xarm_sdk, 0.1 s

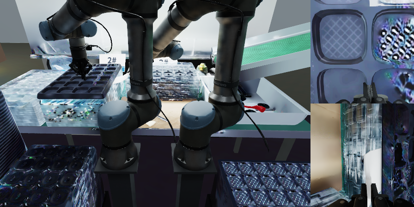R 445 149 209, -1 69 -72, 0 72 69, 9. L 403 402 189, 0 0 -100, -1 -100 0, 4. Camera -563 -8 560, 88 1 -48, 1 -100 0
right.set_servo_cartesian([445.2, 149.4, 209.5, 136.4, -0.2, -179.7])
right.set_gripper_position(82)
left.set_servo_cartesian([403.3, 402.0, 189.1, -179.8, 0.0, -0.6])
left.set_gripper_position(34)

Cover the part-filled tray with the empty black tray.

right.set_servo_cartesian([445.2, 149.4, 209.5, 136.5, -0.2, -179.7])
right.set_gripper_position(0)
left.set_servo_cartesian([403.3, 402.1, 185.2, -179.9, 0.1, -0.5])
left.set_gripper_position(0)
